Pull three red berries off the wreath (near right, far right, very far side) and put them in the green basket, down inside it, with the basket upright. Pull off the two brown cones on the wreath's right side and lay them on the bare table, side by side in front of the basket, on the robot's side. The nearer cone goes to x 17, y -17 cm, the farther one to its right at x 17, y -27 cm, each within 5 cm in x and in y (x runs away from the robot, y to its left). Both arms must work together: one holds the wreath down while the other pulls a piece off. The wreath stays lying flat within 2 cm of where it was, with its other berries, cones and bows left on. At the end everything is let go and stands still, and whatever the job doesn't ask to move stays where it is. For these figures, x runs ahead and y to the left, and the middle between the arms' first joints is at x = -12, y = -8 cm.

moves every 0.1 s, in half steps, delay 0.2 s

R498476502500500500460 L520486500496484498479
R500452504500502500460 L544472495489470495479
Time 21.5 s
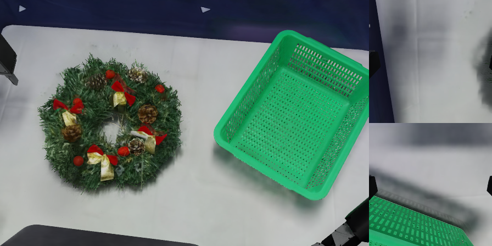C568 R608720319502600501485501401082e565702268 L399718365501600504600499491082e387701299

R482438536501492512482e543476559 L574452495489468493460
R463434563501482524492e546458579 L590440495489466495460
R473446558500484520500 L580446498491468495460
R478458547500488516500 L562458496491468495472
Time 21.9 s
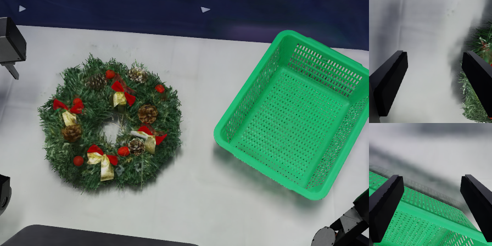C568 R603709326493600500493499400040e568698276 L412710364504600496598497517029e399698303

R491480523501496510500 L534478496494482497500
R503494506 L512492499
R506500497
R504500498
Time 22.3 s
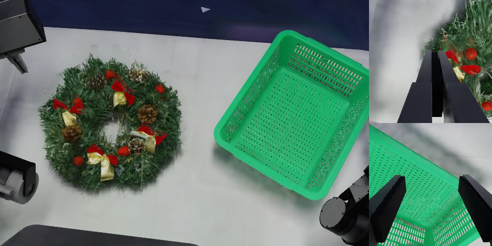C568 R599703332485599500499500400039e571692284 L419705364507600493595495531000e410693307

R506500497
R504500500
hold
L504502502e500502498
L517508504500494498500e500502498
L533516506500488498500e498504496
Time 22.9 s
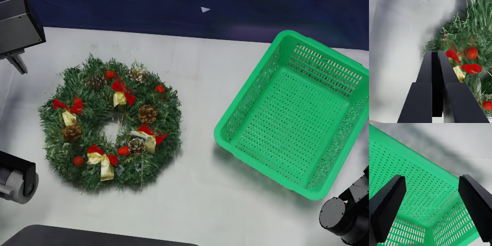C568 R599703332485599500499500400039e571692284 L420705364507599493595496531000e410694307

L547524506498484498500e496506497
L555528505496482498500e496506497
L563532500494480497500e495506495
L568536496494478497500e495506495
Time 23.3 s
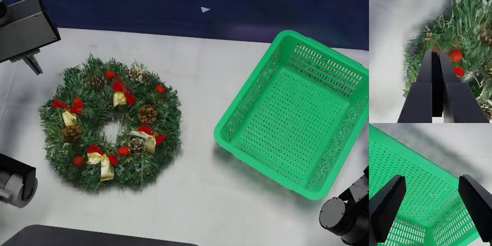C568 R599703332485599500499500400039e571692284 L429709365510599493590494542000e409694307

L566536492492478497500e495506495
L561534487490480497500e495506495
L553530486492482499500e497506494
L539524487494486499500e497504494
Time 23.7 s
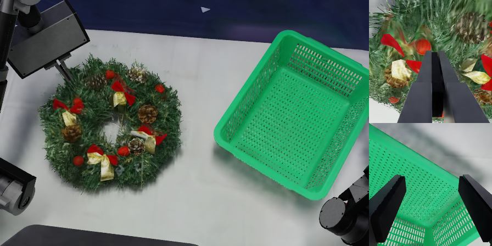C568 R599703332485599500499500400039e571692284 L445717364515598488581495559000e408695306

L523514491496492498500e498504496
L507506495e500502498
hold
hold
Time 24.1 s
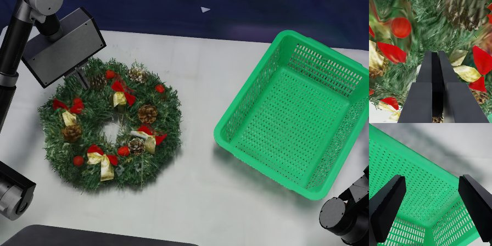C568 R599703332485599500499500400039e571692284 L449720362516598487578496563000e408696305

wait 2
R497500504e500500500
R485498522502498498500e497496504
R467496544503494496500e493492507
R443494563505490495500e487488512
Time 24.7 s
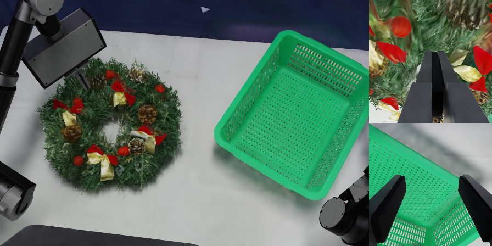C568 R598704333485599500498500400039e570692285 L449720362516598487578496563000e408696305

R421490578507486495500e484486514
R400490589510486497500e480482517
R378492589510486497500e478480517
R357494586508486499500e478478517
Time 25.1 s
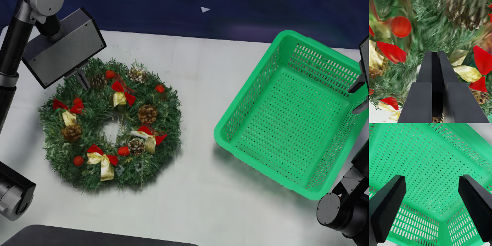C568 R583702350488599505506505400039e568689287 L449720362516598487578496563000e408696305

R342498576506488501500e476476519
R330506561506490501500e476476517
R326514543502492502500e476476517
R330524527498496502500e476474517
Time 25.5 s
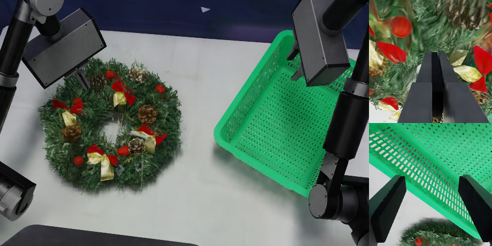C568 R550702366486599509513511402039e563684291 L449720362516598487578496563000e408696305

R340532511496500502500e478474517
R353540498492504503500e480476515
R374544489490508501500e482476514
R393546485490510499500e483478512
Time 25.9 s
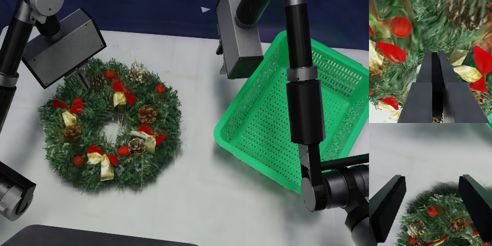C568 R512710369483598505510507401039e558679294 L449720362516598487578496563000e408696305

R413546482492512499500e485482510
R433542482492512499500e489486507
R454536485492510499500e491486507
R469526490496508497500e493490507
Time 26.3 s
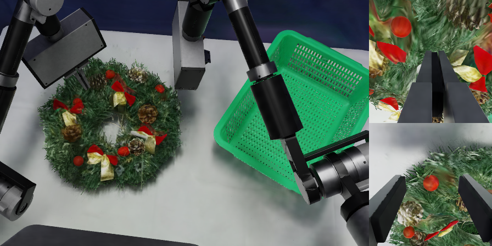C568 R496719366483599501502501400039e556676296 L449720362516598487578496563000e408696305

R483516494498506498500e496494502
R494506497e498498500
hold
hold
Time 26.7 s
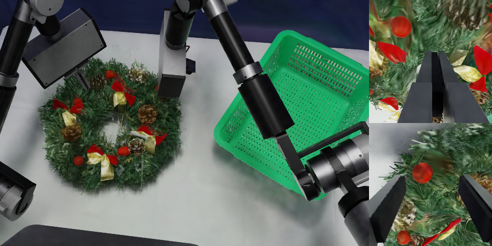C568 R492722365484599499498499400039e555674297 L449720362516598487578496563000e408696305

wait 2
R497506504 L502512500
R495514509 L502524498
R495518509 L501528494
R495516509 L501528494e475508495
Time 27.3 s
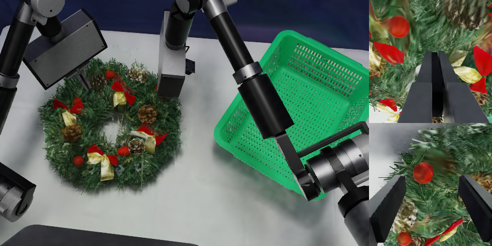C568 R492724366484599499497499400039e554674297 L449722362516598487577496563000e407697304

R495514507 L502526496e470506500
R495512507 L498522498
R496514502 L500520498
R498514500 L500518498
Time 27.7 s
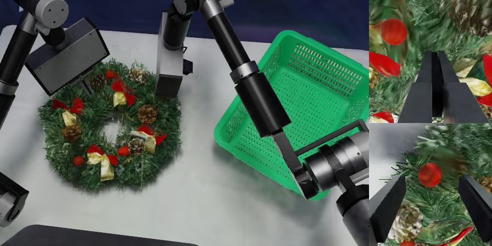C568 R490727368484599499497499400039e553673298 L449727361516598487578496563000e404699303

R498514498 L500516500
R498512498 L500516500e482502502
R498510500 L500516498e480500502
R498510500 L496514500
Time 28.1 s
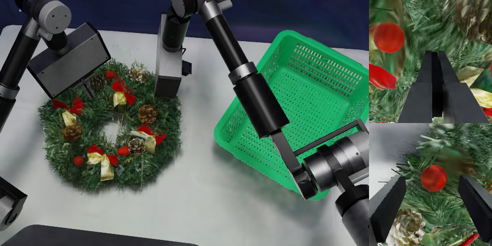C568 R490730368484599499497499400039e553673297 L450731361516598487578496563000e402700302

R498510498 L498512500
R498508498e507498505 L500510500
R498508500e507496505 L500508500
R502508502 L500508500
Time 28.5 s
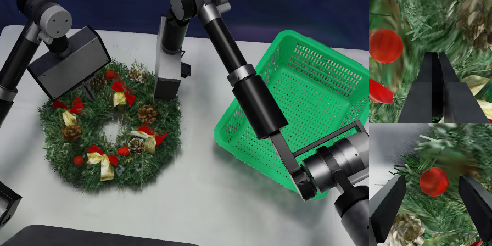C568 R489732367483599499498498400039e553673297 L449733361516598487577496563000e400700302

R500506500 L500508500
R500506500 L500506498
R500506500 L500506500e488498503
R500504500 L500506500e487498506
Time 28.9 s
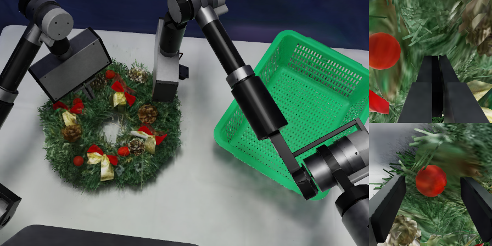C568 R489733367484599499498499400039e553673298 L449735361516598487577496563000e399700301

R498504500 L498506500
L500504500
R500504500 L500504500
R500504500 L500504500
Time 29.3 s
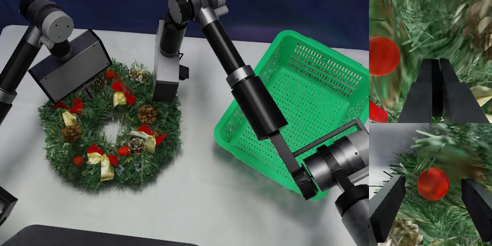C568 R489734368484599499497499400039e553673297 L449736361516598487578496563000e398700301

R500504500 L500504500
R500504498 L500506500
R500504500 L500506500
R500504500 L500506500
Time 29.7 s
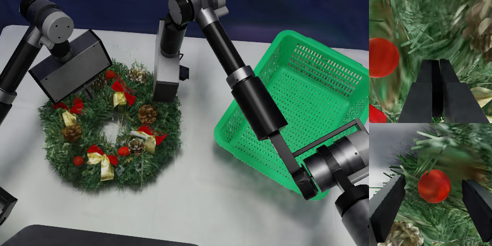C568 R489734368484599499497499400039e553673297 L449737361516598487577496563000e397700301

R500504500 L500506500
R500504500 L500506500
L500504500
hold
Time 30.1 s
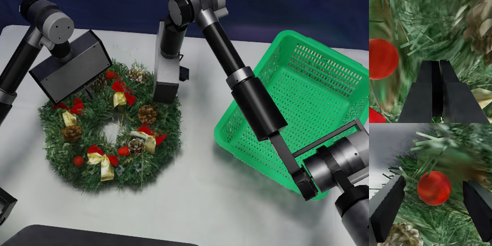C568 R489735368484599499497499400039e553673297 L449737361516598487577496563000e397700301

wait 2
R500500500500500500461
R498500500500500500461
R500500500500500500478
R500500500500500500478
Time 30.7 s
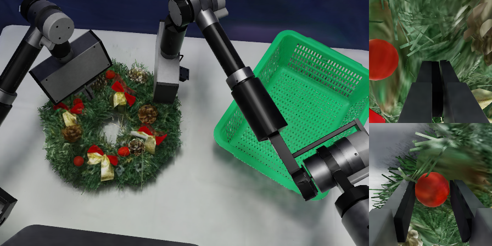C568 R489735368484599499497499400022e553673297 L449737361516598487577496563000e397700301

R500500500500500500478
R500492500
R500482500
R500466500
R502454500
R529446490502488498490
R556440481503476496490
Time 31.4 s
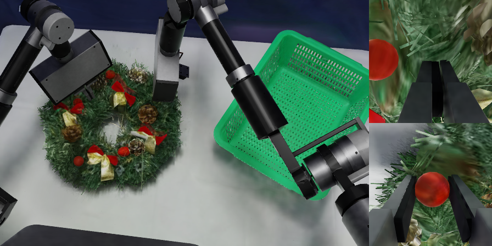C568 R489729367484599499498499400022e555673298 L449737361516598487577496563000e397700301

R574444479503470494490
R580446476503468494490
R582446476503470494490
R582446476503470494490
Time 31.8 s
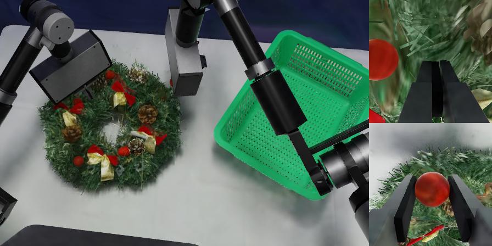C568 R505715362489599498523501403022e565675300 L449737361516598487577496563000e397700301

R581446474503470494490
R581446474503470494490
R580448476503470494490
R578448476503470494490
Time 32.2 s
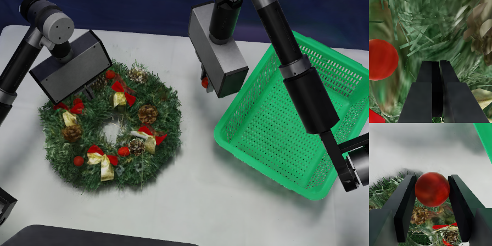C568 R519705356493600498542501409022e575676302 L449737361516598487577496563000e397700301

R562458482503476496490
R545472488504484498490e514506496
R523484493502492498490e497508494
R502496498
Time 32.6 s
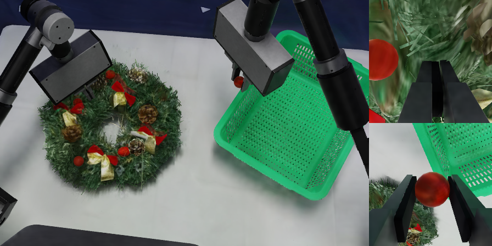C568 R533696352498600499559501419022e583675303 L449737361516598487577496563000e397700301

hold
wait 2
R504508503e502508496
R516532512500498504490e504524481
R531562522503496508490e506546463
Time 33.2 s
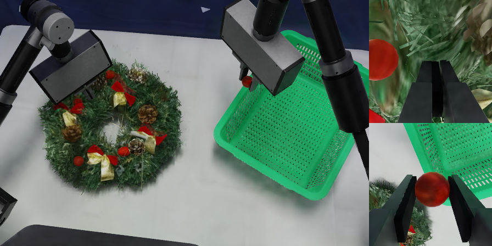C568 R535696352499600499559500419022e584678301 L449737361516598487577496563000e397700301

R549590524503494506490e506562447
R571610520500494502490e504570435
R588624509498496500490e505570427
R596626496498496496490e507566425
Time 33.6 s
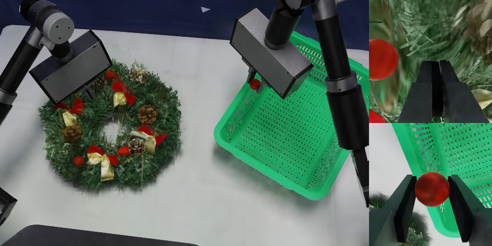C568 R544713357495600502563504423022e584688292 L449737361516598487577496563000e397700301

R595618484497494492490e507556429
R578592478497494494490e505540443
R548556482498498496490e502524466
R519522492e501508488
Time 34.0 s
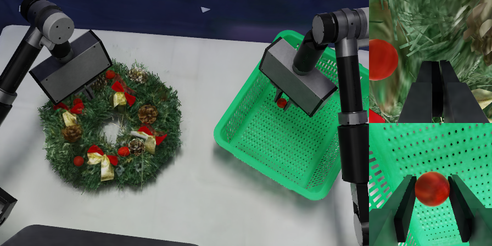C568 R563737356499600501567501426022e585698280 L449737361516598487577496563000e397700301

R504504500
hold
hold
hold
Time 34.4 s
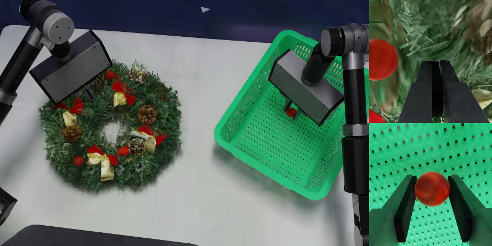C568 R566740355500600500566500425022e586701276 L449737361516598487577496563000e397700301

R500512500
R500524500
R500528498
R500528498
R500518498
R500506498498500500517
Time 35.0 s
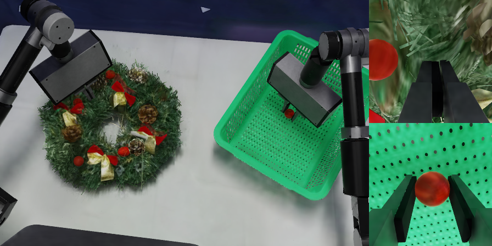C568 R566744355499600500566501425022e586702275 L449737361516598487577496563000e397700301

R500502500500500500517
R500500502500500500508
hold
hold
